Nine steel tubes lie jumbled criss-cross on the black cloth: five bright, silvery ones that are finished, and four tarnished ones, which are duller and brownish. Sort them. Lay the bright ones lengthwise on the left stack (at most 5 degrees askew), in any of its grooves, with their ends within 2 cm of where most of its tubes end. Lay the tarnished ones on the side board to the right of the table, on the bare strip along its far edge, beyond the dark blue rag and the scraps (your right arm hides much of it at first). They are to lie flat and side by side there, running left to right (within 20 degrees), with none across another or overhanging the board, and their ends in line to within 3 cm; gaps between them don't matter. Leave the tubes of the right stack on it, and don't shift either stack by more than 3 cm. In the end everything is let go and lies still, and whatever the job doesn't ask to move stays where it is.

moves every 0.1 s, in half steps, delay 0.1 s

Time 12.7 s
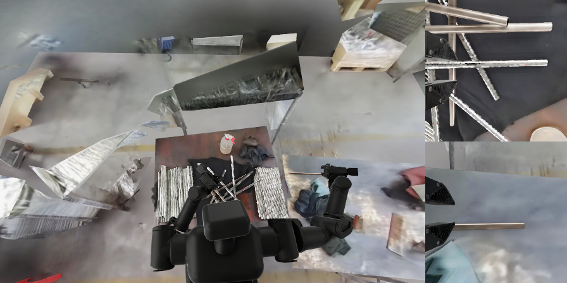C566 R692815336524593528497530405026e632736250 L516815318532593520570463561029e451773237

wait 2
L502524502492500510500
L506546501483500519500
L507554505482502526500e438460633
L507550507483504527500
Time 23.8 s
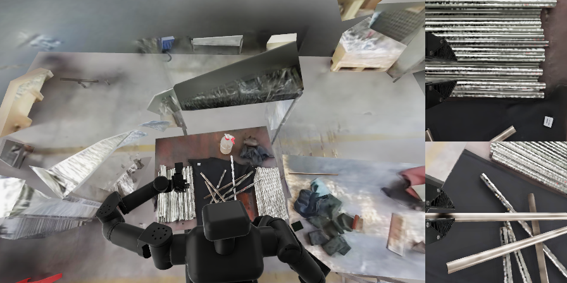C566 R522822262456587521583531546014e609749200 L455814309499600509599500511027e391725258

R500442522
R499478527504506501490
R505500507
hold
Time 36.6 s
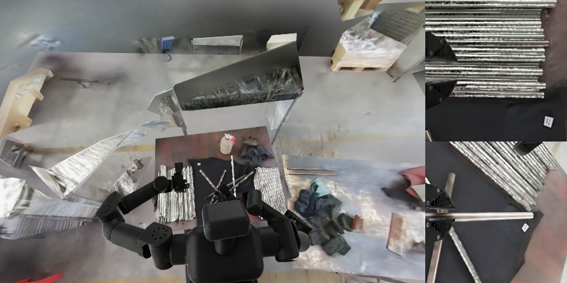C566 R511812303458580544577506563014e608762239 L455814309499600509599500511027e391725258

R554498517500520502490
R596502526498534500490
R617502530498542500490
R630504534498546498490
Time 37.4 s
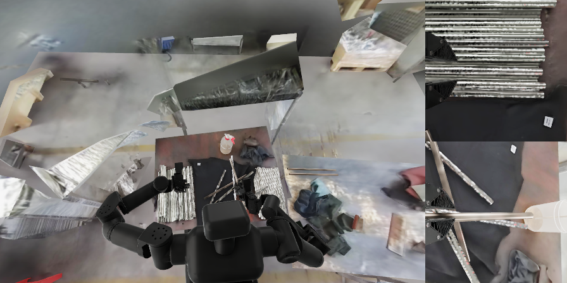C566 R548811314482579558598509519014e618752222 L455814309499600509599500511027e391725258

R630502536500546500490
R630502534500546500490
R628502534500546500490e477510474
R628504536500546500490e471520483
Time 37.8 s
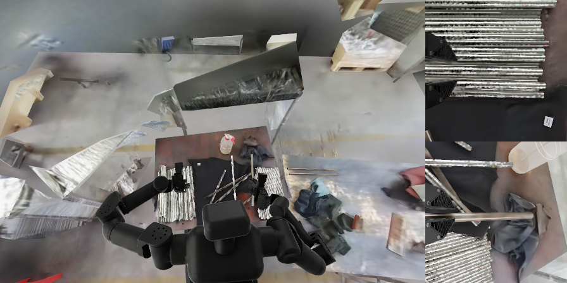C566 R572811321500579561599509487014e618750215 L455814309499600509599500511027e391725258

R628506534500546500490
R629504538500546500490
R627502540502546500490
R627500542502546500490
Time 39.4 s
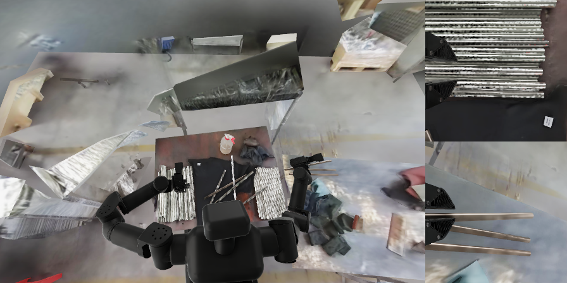C566 R672818348559580516514509401014e605759259 L455814309499600509599500511027e391725258

R552552527502534500490
R515556518500516502490
R498542511
R499526504
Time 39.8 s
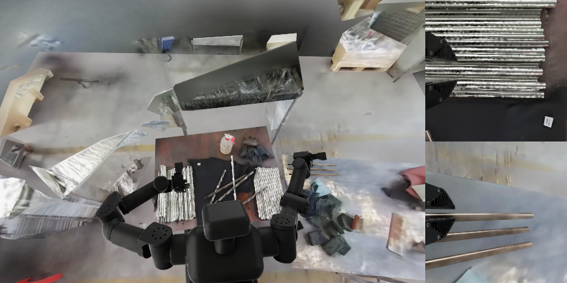C566 R682828352561579506496510401014e604750278 L455814309499600509599500511027e391725258

R498520502
R501506504
R499500504
hold
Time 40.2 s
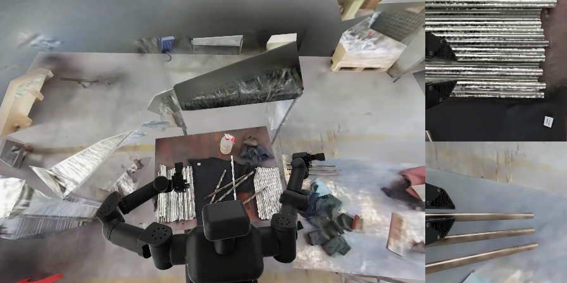C566 R682832352561579506496510401014e603748281 L455814309499600509599500511027e391725258

hold
R500500502500500500514 L532500494504510497500
R500500502500500500507 L565502488508520497500
R500498502500500500505 L610504478511534492500
L631506473512540490500
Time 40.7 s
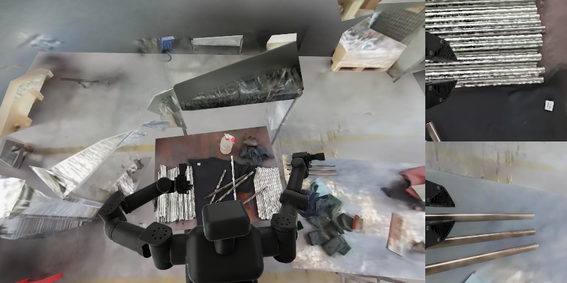C566 R682832352560579506496510401020e603748281 L462814308501599513600499501027e393728260

R500486500 L643504469510542488500
R500472500 L641504469510542488500
R504450499500500500507 L639504471510542488500
R506434497500500500507 L639504469510542488500
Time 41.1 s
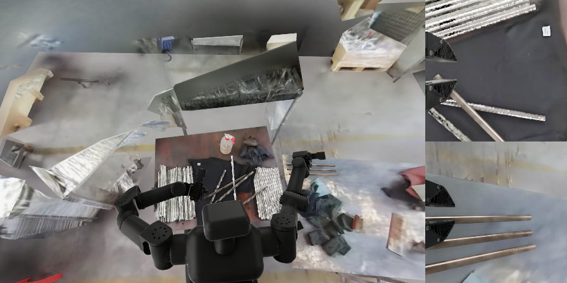C566 R681828353560580505496510401021e604749279 L490815304513597520596493472027e404737268

R508434499502500498505 L637504472510540488500
R506448497 L638504474510540488500
R503476495 L636504474508540488500
R506490497 L636504474508540490500
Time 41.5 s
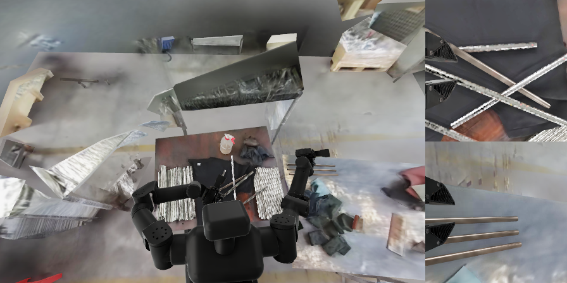C566 R681817353560580506496510401026e605752275 L517815299528594521583488446027e419745277

R503500495 L636502476508540490500
R504500497 L636502474508540488500e603520529
R504500497 L617504481506534489500e590516516
R504500497 L602504480504528489500
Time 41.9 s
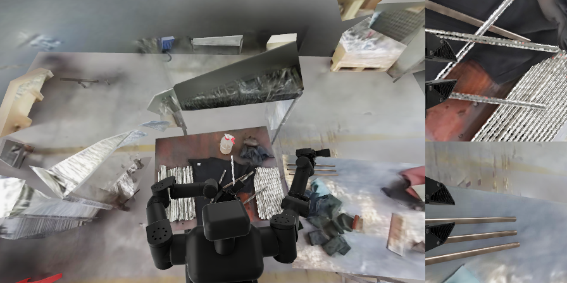C566 R681816353560580506496510401026e606752274 L544816294540590517563486424027e438748285

L573502487503520493500
L551500489502514498500
L524500498502508500500
L510500498
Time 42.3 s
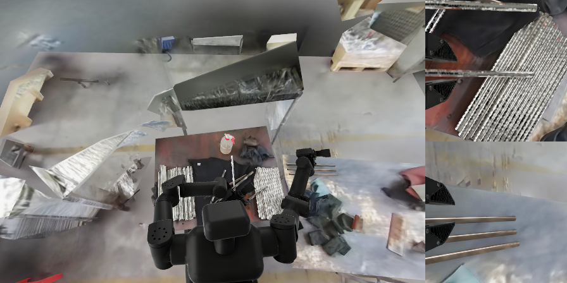C566 R682816353560579506496510401026e606752274 L558816292546588513552484416027e449749287

hold
hold
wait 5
L506530497
L511558494
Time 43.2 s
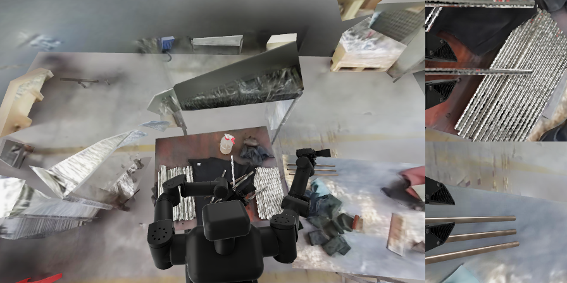C566 R682816353560579506496510401026e606752274 L559817292547588513551485415027e450749287

L510574486
L510562486
L506552489
L505532493e507518481
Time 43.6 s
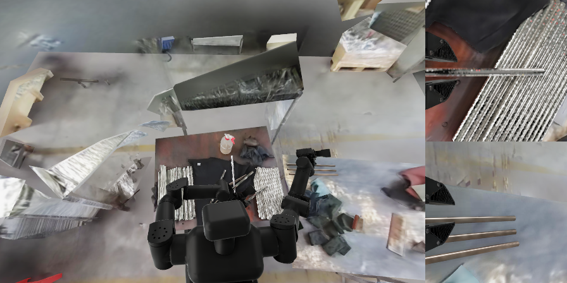C566 R682816353560579506496510401026e606752274 L561829291546588513551485415027e453752284

L501518494e503516483
L503504495498498498473
L502500498500498498473
L502500500500498500481
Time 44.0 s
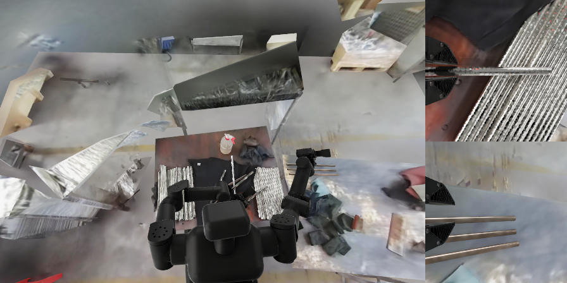C566 R682816353560579506496510401026e606752274 L561833290546588513551485415016e454754282

L500500500500500500488
L500500500500500500488
L500500500500500500488
L500488500
L500476500
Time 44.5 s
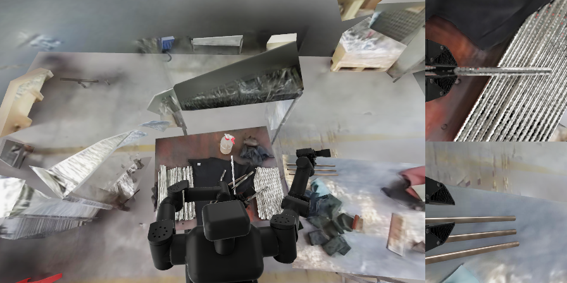C566 R682816353560579506496510401026e606752274 L561833290546588513551485415013e454754282

L502446502496500503490
L501424504493498507490
L508408509495498507490
L507408507495500507490
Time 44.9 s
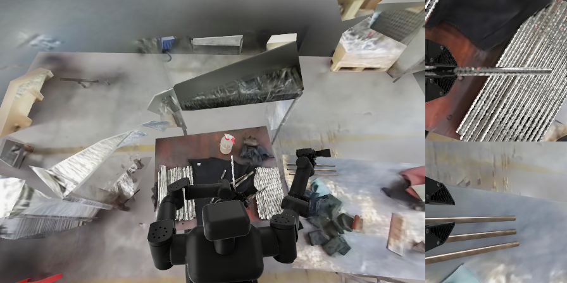C566 R682816353560579506496510401026e606752274 L560822289542590510553485416013e455752285

L507444505
L505478507
hold
hold
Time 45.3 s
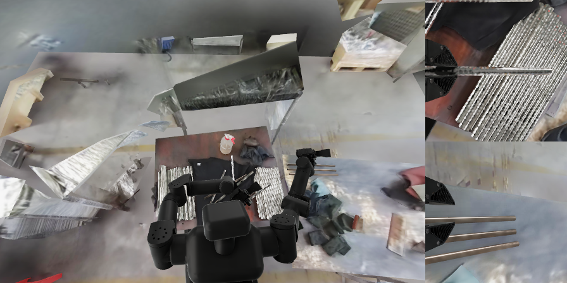C566 R682816353560579506496510401026e606752274 L561813290540591508553485416013e457749287

L472500503500492500490
L445500508500484500490
L407502512500474500490
L385500514500470500490
L372500513500466500490
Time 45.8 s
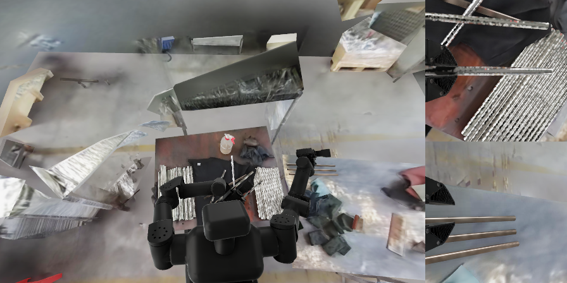C566 R682816353560579506496510401026e606752274 L547813292538592515563486424013e445751283

L374498512500466500490
L374500512500466502490
L373500516502466502490
L375500514502466502490
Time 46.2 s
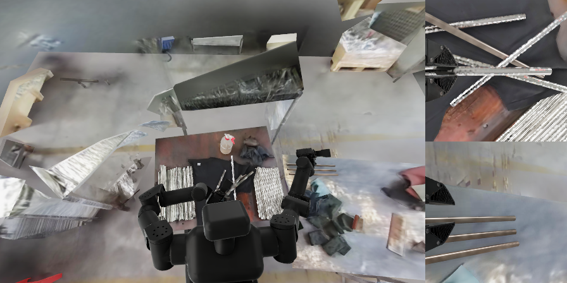C566 R682816353560579506496510401026e606752274 L521813296532592524580488441013e421750272

L372500513501466504490
L373500514501466504490
L373500516501466504490e421456423
L373500514501466506490e430452425
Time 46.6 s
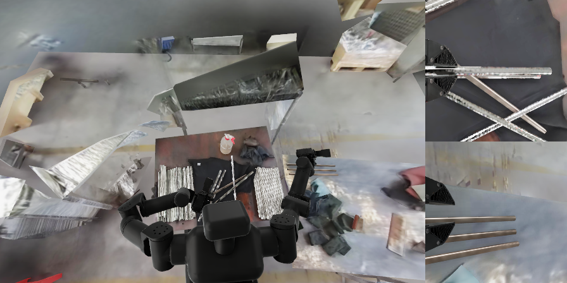C566 R682816353560579506496510401026e606752274 L496814299523592531592490461013e402743259

L371500515501466506490
L371500515501466506490
L369500515501466508490
L371506515501466508490
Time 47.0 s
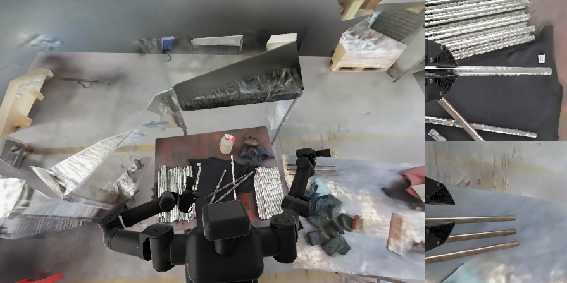C566 R682816353560579506496510401026e606752274 L470814302511592536599494485013e390731246

L373514514501466508490
L404540509499470508490
L436564503497474509490
L473564497496486503490
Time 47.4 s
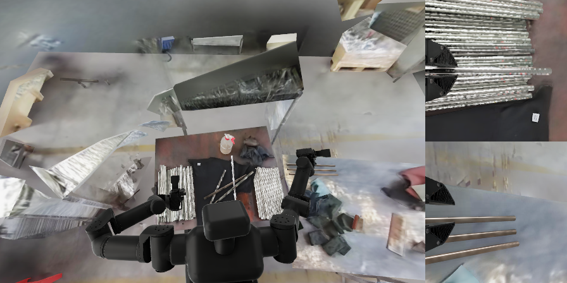C566 R682816353560579506496510401026e606752274 L448819306498592539600499507013e385723240

L493552495
L500534498
L501524496
L500512498e505512491
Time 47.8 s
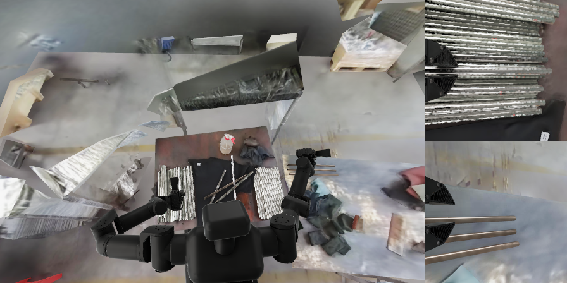C566 R682816353560579506496510401026e606752274 L446828305496593537599500511013e387727240

L500504498e503508491
hold
hold
hold
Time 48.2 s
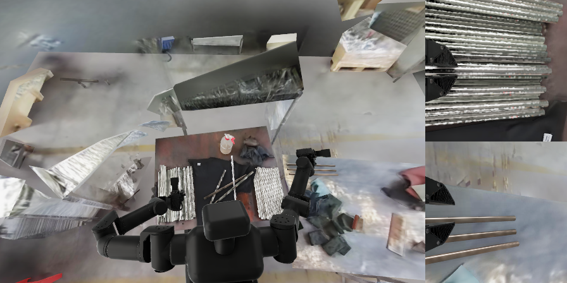C566 R682816353560579506496510401026e606752274 L446829305496593537599500511013e388729239

L500500502502500500514
L500500500502500500508
L500500500500500500506
hold
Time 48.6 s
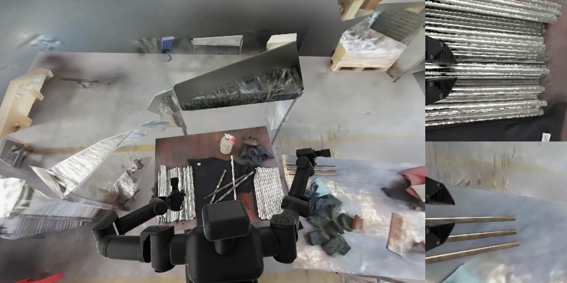C566 R682816353560579506496510401026e606752274 L446829305496592538599500511020e388729239

hold
hold
L500486500
L500472500
L500448502502506500507
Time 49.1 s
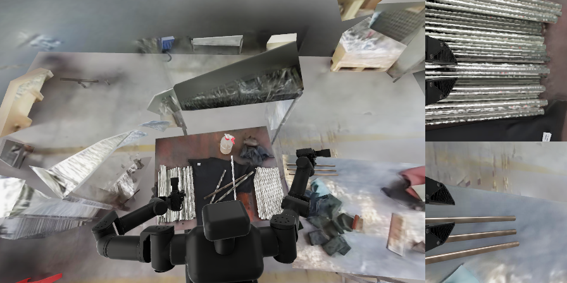C566 R682816353560579506496510401026e606752274 L447827305496593537599500511020e387728239

L502432502504510501507
L541432505512524500506
L584440503516534499500
L614468500516538497500
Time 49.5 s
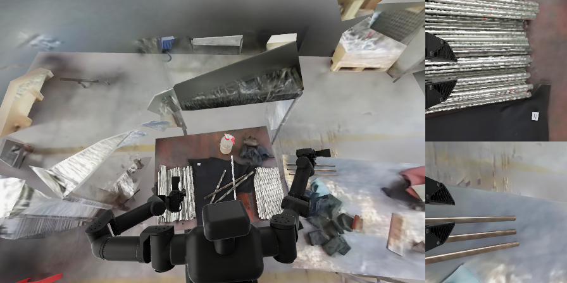C566 R682816353560579506496510401026e606752274 L452815305500591542600500499027e386724239

L626490500517540495500
L627502496515540493500
L627502496513538494500
L626502498515538493500e551574522
